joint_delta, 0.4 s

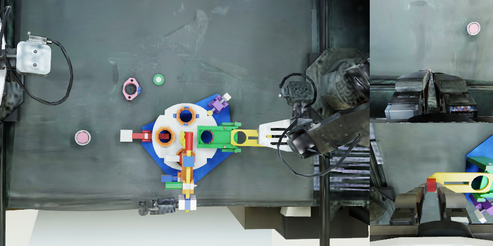R joints 32 -16 42 0 64 125, -135 -267 106, 1 -2 -100, 3 100 -2, 16. L joints -3 -36 32 0 89 -4, -8 289 241, 0 -8 -100, -100 -1 0, 0. Camera -122 0 852, 3 -6 -100, 0 -100 6

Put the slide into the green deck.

R484515483501497483484
